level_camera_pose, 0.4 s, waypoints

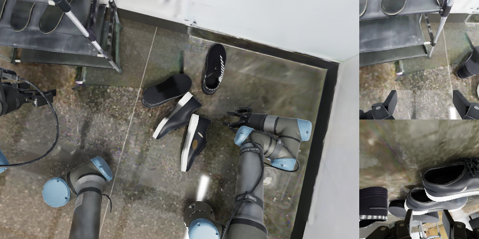R 214 935 96, -75 64 18, -43 -27 -86, 50. L -442 657 166, 15 88 44, 96 -3 -27, 88. Camera 1079, 0 100 10, 100 0 0
R553734274425564518457473414050 L389664292515588544596497473088

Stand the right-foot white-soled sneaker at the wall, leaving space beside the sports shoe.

R553736272421558519464481409051
